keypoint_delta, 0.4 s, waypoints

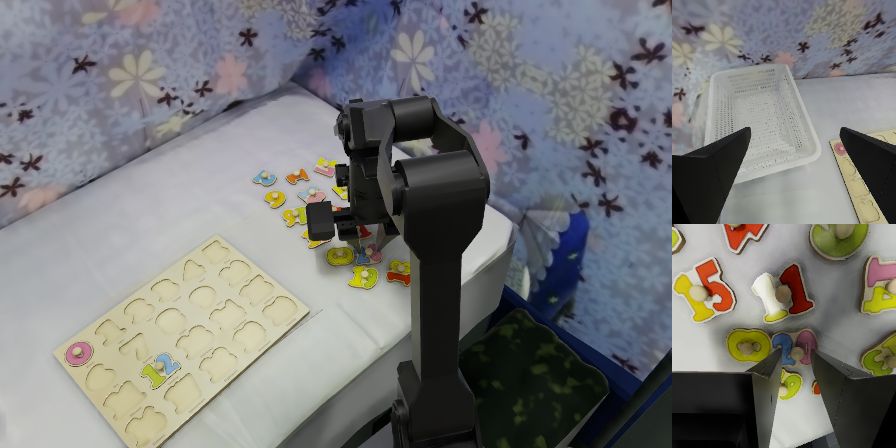R 34 675 555, 0 100 -1, 99 0 11, 26. L -485 409 236, -45 64 62, 80 -1 60, 86. Camera 698, -2 74 67, 100 3 0

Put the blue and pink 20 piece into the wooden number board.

R500506499496500500505500501 L500500500
